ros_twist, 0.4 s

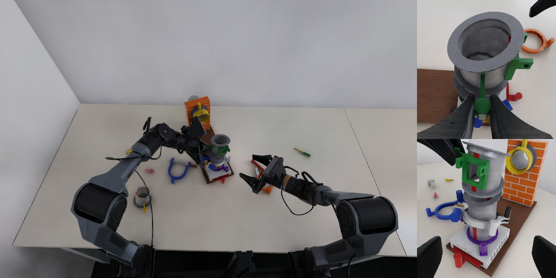R 296 -97 158, 55 79 -26, 82 -57 0, 86. L 345 67 201, 28 -61 -74, -91 -42 1, 13. Camera -117 41 929, 57 2 -82, 3 -100 0

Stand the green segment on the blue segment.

right_twist: {linear: {x: -0.003, y: 0.009, z: -0.012}, angular: {x: -0.01, y: 0.00, z: 0.02}}
right_gripper: {position: 0.086}
left_twist: {linear: {x: 0.000, y: 0.009, z: -0.008}, angular: {x: 0.00, y: 0.02, z: 0.01}}
left_gripper: {position: 0.000}
